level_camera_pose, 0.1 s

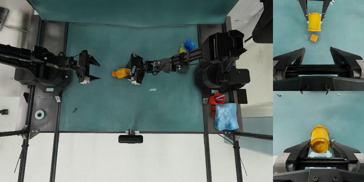R -57 885 273, -80 60 3, 4 -1 100, 49. L -203 830 260, 72 70 -1, 2 -3 -100, 66. Camera 941, 0 98 18, 100 0 0
R486721318420560503504499600049 L449707315572570499502497400066

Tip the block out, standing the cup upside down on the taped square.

R483719319432573503504499600038 L447707316561579501502500400067
